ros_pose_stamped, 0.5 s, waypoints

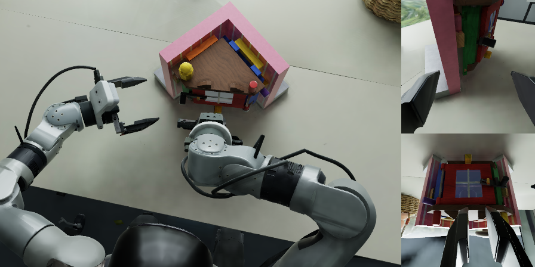R 299 -9 206, 60 7 -80, -12 99 0, 17. L 334 128 121, 49 -85 -20, -87 -50 0, 82. Camera 77 -32 936, 25 5 -97, 20 -98 0
right_pose: {position: {x: 0.2993, y: -0.0090, z: 0.2056}, orientation: {x: -0.056, y: 0.947, z: 0.016, w: 0.316}}
right_gripper: {position: 0.0170}
left_pose: {position: {x: 0.3337, y: 0.1280, z: 0.1206}, orientation: {x: 0.669, y: -0.387, z: 0.549, w: 0.318}}
left_gripper: {position: 0.0819}

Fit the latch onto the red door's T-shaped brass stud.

right_pose: {position: {x: 0.2723, y: -0.0438, z: 0.1921}, orientation: {x: -0.032, y: 0.960, z: 0.028, w: 0.278}}
right_gripper: {position: 0.0165}
left_pose: {position: {x: 0.3338, y: 0.1280, z: 0.1207}, orientation: {x: 0.669, y: -0.387, z: 0.550, w: 0.317}}
left_gripper: {position: 0.0830}
